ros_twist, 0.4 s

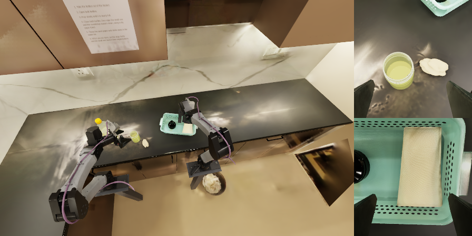R 309 -258 124, 56 -15 -82, -29 -96 -2, 86. L 247 176 168, 53 -77 -36, -82 -57 2, 86. Camera -233 -82 971, 57 -10 -82, -18 -98 0

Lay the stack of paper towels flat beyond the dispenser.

right_twist: {linear: {x: 0.000, y: 0.000, z: -0.002}, angular: {x: 0.00, y: 0.02, z: -0.01}}
right_gripper: {position: 0.087}
left_twist: {linear: {x: 0.000, y: 0.000, z: 0.000}, angular: {x: 0.00, y: 0.00, z: 0.00}}
left_gripper: {position: 0.087}
